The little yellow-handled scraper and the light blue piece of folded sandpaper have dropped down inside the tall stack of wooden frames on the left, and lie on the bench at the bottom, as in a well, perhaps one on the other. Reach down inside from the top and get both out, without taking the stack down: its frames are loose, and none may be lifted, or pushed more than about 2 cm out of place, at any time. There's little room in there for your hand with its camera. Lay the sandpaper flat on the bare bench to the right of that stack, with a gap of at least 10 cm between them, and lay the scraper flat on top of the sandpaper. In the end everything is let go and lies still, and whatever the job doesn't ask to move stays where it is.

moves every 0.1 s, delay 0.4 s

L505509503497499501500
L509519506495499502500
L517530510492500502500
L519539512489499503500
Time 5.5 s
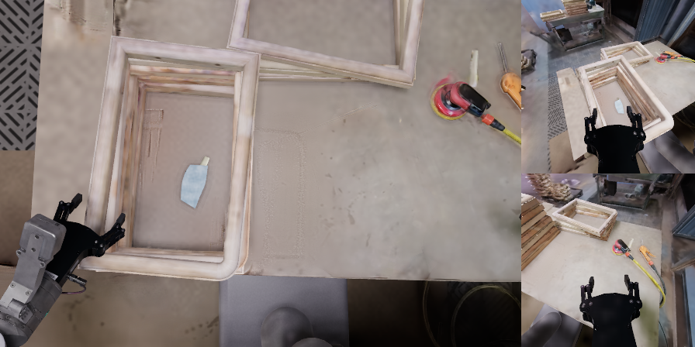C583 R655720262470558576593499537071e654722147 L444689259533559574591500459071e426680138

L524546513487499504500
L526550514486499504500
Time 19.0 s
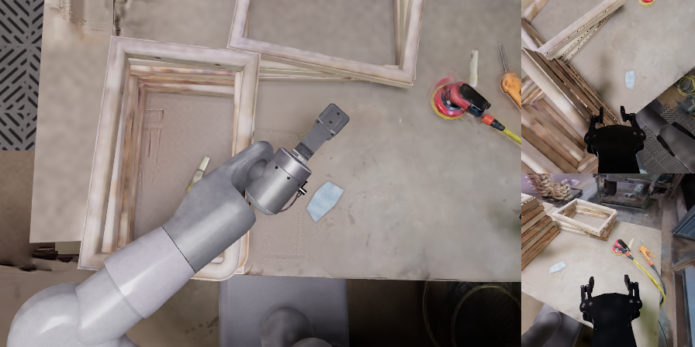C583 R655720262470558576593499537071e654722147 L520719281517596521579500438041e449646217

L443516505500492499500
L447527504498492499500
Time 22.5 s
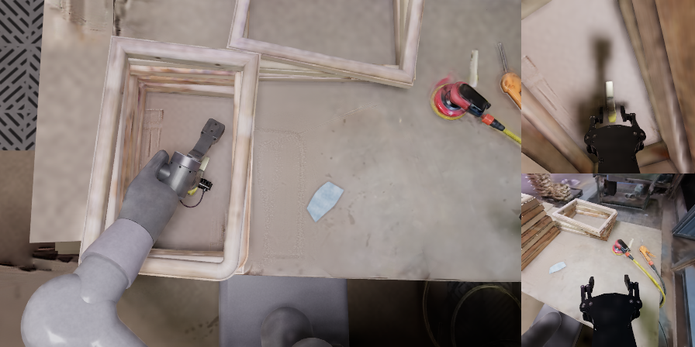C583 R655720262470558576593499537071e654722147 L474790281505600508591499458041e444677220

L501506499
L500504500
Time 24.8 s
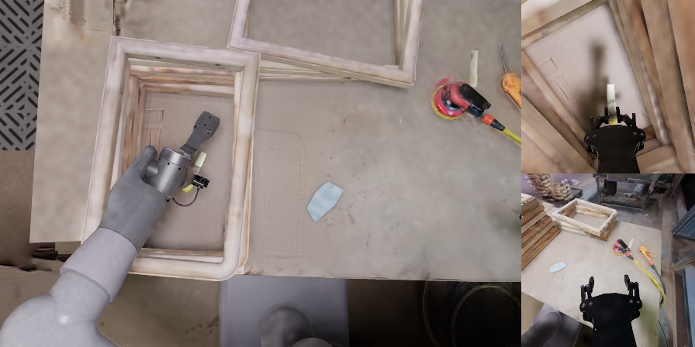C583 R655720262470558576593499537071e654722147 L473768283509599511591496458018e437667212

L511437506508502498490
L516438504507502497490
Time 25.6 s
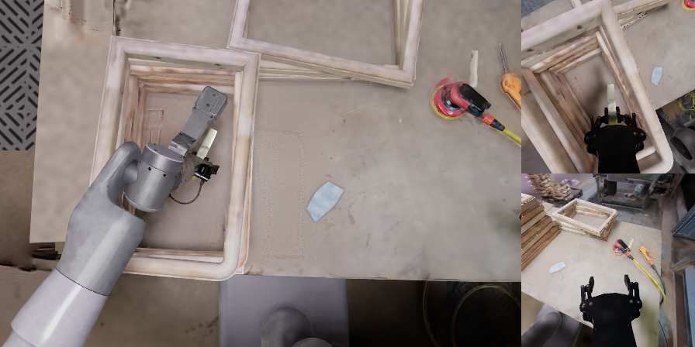C583 R655720262470558576593499537071e654722147 L486720285519594527589495454018e435648201

L556509491497508503490
L554521491497508503490e541483523
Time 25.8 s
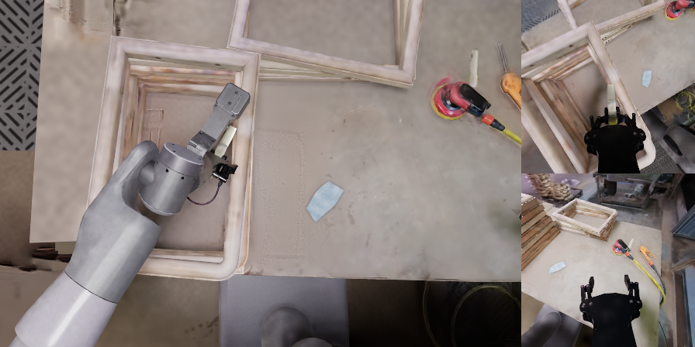C583 R655720262470558576593499537071e654722147 L496712284521594526586495450018e440641202

L548535491497507502490e539492525
L541543490496507503490
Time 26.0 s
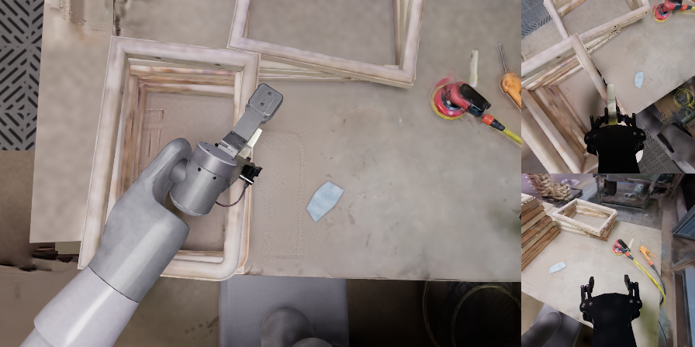C583 R655720262470558576593499537071e654722147 L508711283521595524584495446018e446636206

L535551488495506503490
L534553489496505503490
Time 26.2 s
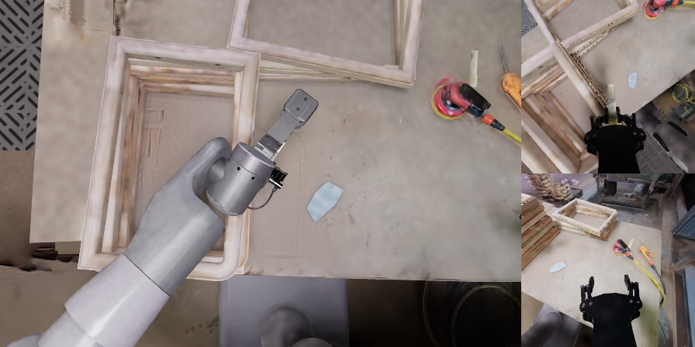C583 R655720262470558576593499537071e654722147 L520714281521595521581495441018e454633211

L531554489497504503490
L529555488497504504490e525533529
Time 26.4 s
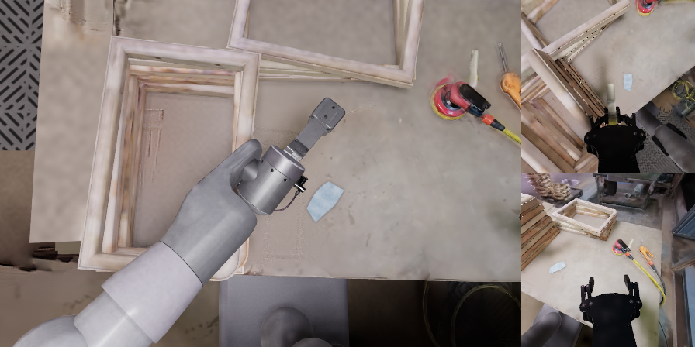C583 R655720262470558576593499537071e654722147 L528722280520596518578495437018e462633217

L526557488496503504490e523540528
L528558486496502503490
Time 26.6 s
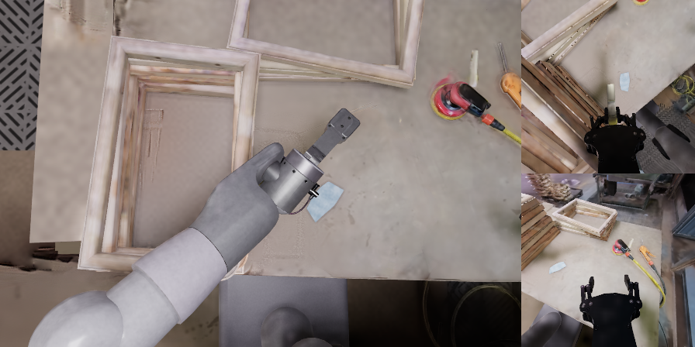C583 R655720262470558576593499537071e654722147 L536733278519597515576495435018e468636222

L526557486497500504490
L524558486497500505490e527550518
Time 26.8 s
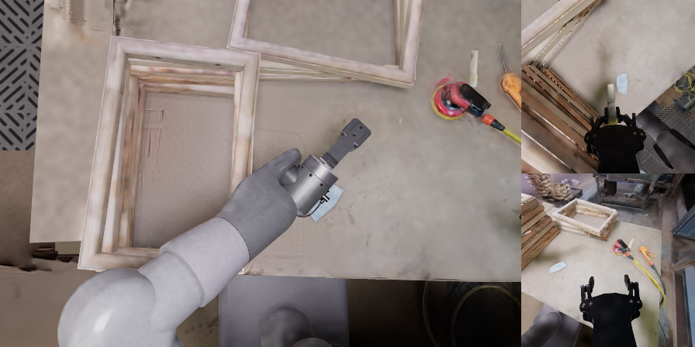C583 R655720262470558576593499537071e654722147 L541744276516598513574497433018e474642228

L519553488497500504490e518554514
L518548486496499502490
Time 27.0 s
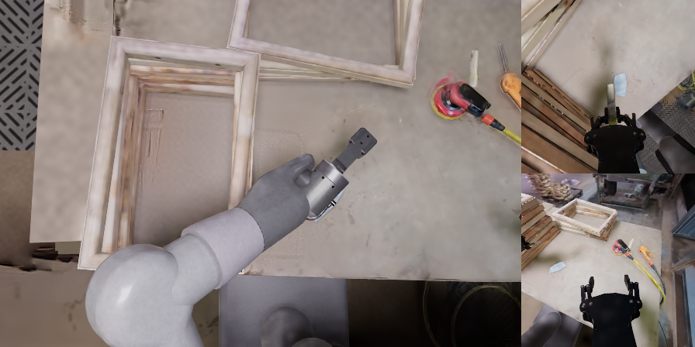C583 R655720262470558576593499537071e654722147 L547755274515598511573496432018e479649233

L513538491498499502490
L508531494499499502490e508537502
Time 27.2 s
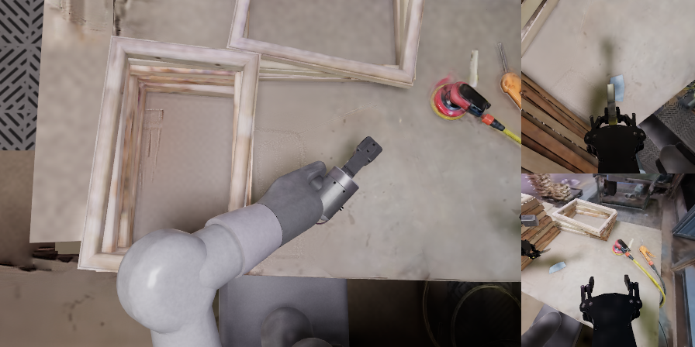C583 R655720262470558576593499537071e654722147 L552767272511599510573499432018e485658237

L503521498e498534500
L503514496
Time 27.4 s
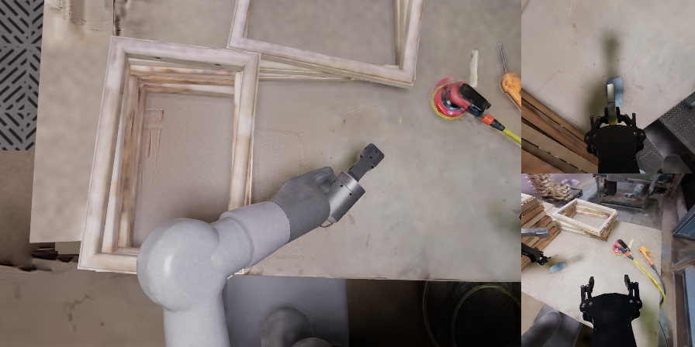C583 R655720262470558576593499537071e654722147 L556776269509599507574498433018e489667239

L501506499
L499502500e498507500
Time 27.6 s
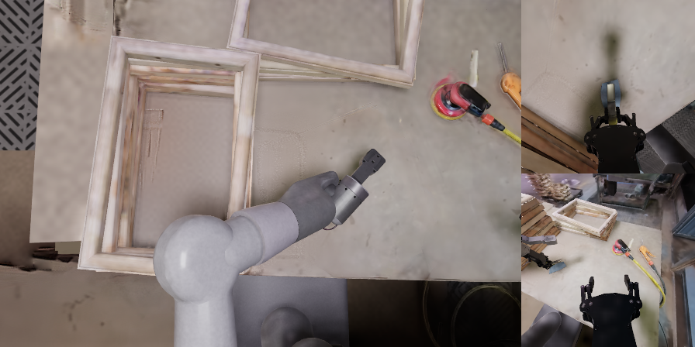C583 R655720262470558576593499537071e654722147 L557782269507599507574500433018e491674239

Le498506500
hold
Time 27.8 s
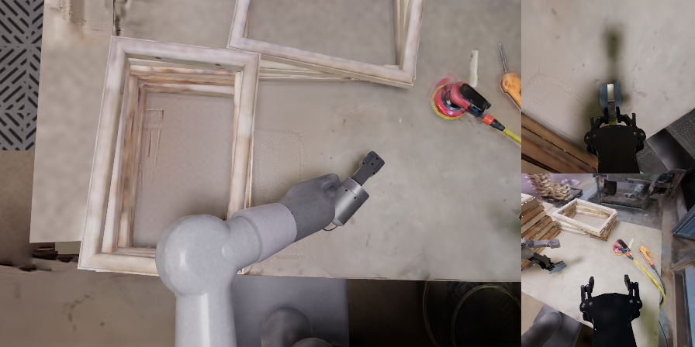C583 R655720262470558576593499537071e654722147 L558785268508600506574498433018e491678239

hold
hold
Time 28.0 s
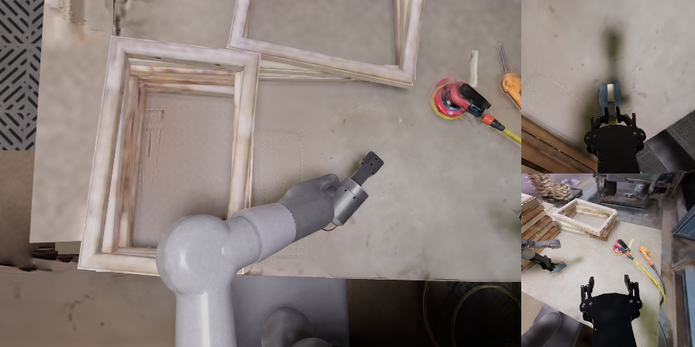C583 R655720262470558576593499537071e654722147 L558786268508600506574499433018e490680239

hold
L499505501
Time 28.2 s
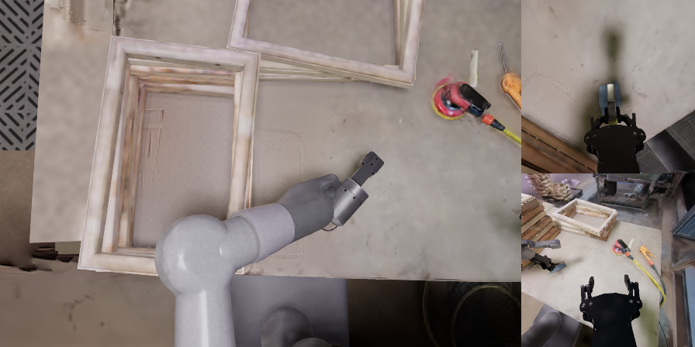C583 R655720262470558576593499537071e654722147 L558786268508600506575498433018e490680239

L500509500
L501511499
L502510499e496522497
L501508499e494524497
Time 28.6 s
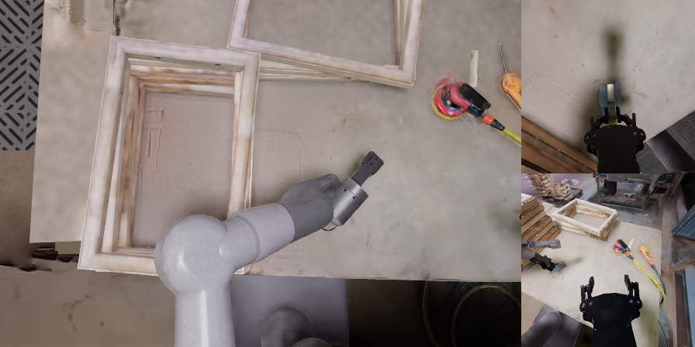C583 R655720262470558576593499537071e654722147 L558786268507600506575499433018e490681239

L501507497
L501504499
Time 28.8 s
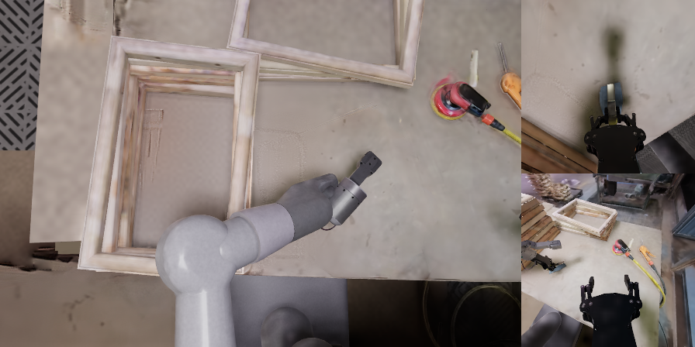C583 R655720262470558576593499537071e654722147 L558789268507600506575499433018e490683239

L501502500
L501501500500500500519
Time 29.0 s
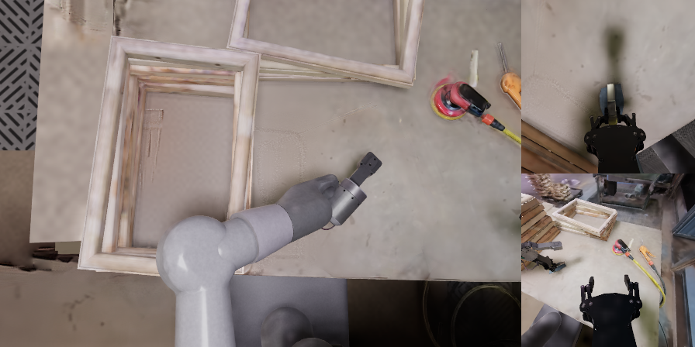C583 R655720262470558576593499537071e654722147 L558790268507600506574499433018e489686238

L501500500500500500519e499507499
L502500499500500500515e499507499
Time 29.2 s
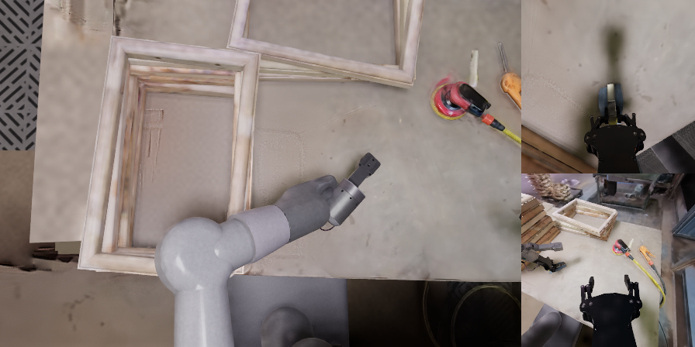C583 R655720262470558576593499537071e654722147 L558791268507600506575499433018e489688238

hold
hold
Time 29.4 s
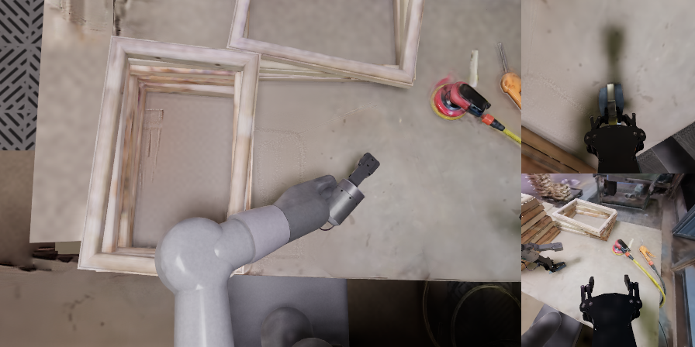C583 R655720262470558576593499537071e654722147 L558791268507600506575499433020e489689238

hold
hold
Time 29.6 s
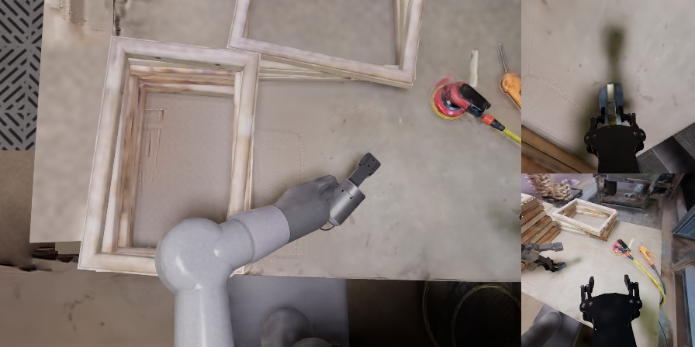C583 R655720262470558576593499537071e654722147 L558791268507600506574499433035e489689238

hold
hold
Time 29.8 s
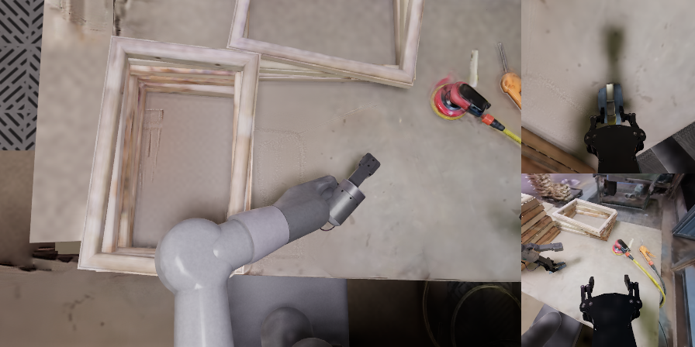C583 R655720262470558576593499537071e654722147 L558791268507600506575499434035e488690238

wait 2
L499490500
L499480500501500500500
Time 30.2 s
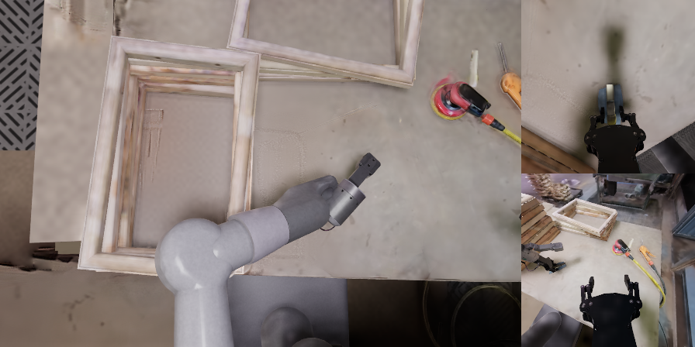C583 R655720262470558576593499537071e654722147 L558791268507600506575499433035e488690238

L499466501507501500500
L499459500511501500500
L498457498513500500500e477487499
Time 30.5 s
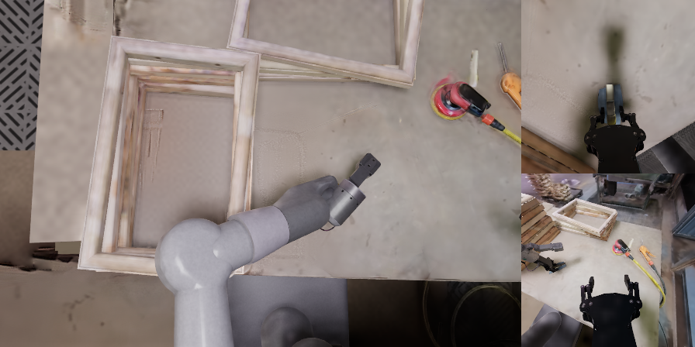C583 R655720262470558576593499537071e654722147 L558791267507600506575499434035e488689238

L496457497514500499500e478490497
L498470493509501498500
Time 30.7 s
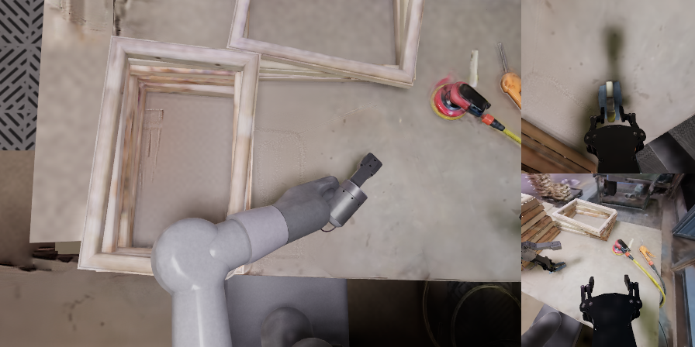C583 R655720262470558576593499537071e654722147 L558784267506599510575502433035e486686238

L498480496506501500500
L499490499
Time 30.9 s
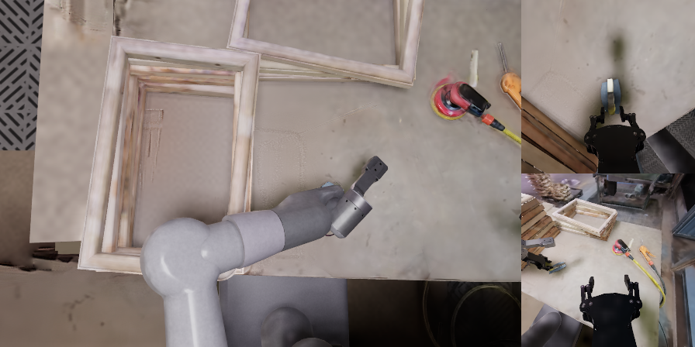C583 R655720262470558576593499537071e654722147 L557775268505598520574510434035e482682238

L501496500
hold
